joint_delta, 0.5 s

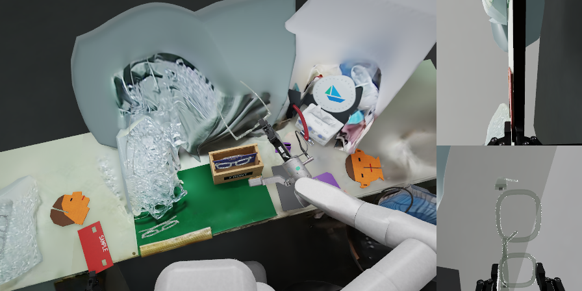R joints 79 61 -116 -100 -27 34 -44, 546 -181 301, 82 50 28, -47 31 83, 46. L joints 58 12 -17 -87 72 -12 55, 167 417 0, 99 13 -1, -1 0 -100, 6. Camera 73 -12 1133, 44 -2 -90, -6 -100 -1

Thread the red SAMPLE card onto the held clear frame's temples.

R495469519500543503516455 L501500500497499501498494
